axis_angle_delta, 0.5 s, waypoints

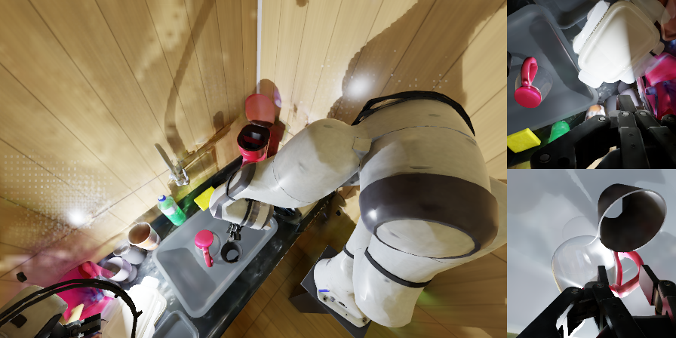R 390 -104 154, 9 45 -89, -77 60 23, 36. L 382 263 405, 19 -9 -98, 43 90 0, 0. Camera 150 0 921, 43 -43 -79, -71 -70 0

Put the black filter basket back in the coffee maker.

right position: 0.0 -0.5 -6.0; rotation: -0.52 0.76 -0.38 1.0; gripper: 3.6
left position: 0.0 0.0 0.0; gripper: 0.0
